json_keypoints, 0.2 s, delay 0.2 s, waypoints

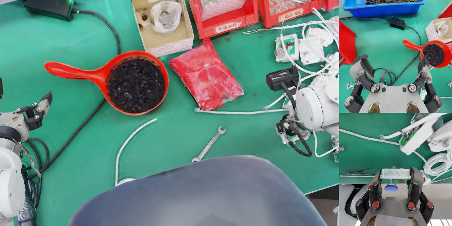R 236 -342 62, -1 -1 -100, -1 -100 1, 71. L 449 227 219, 78 -16 -60, -19 -98 2, 120. Camera 176 -13 1042, 18 -5 -98, -29 -96 0
{"right": {"points": [238.1, -340.9, 181.7, 236.8, -297.0, 61.1, 236.1, -387.7, 62.2]}, "left": {"points": [354.4, 246.7, 290.9, 435.3, 158.2, 220.7, 461.8, 295.9, 217.6]}}

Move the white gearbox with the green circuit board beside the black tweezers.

{"right": {"points": [260.0, -270.5, 182.7, 259.6, -245.1, 62.8, 259.3, -295.2, 62.6]}}
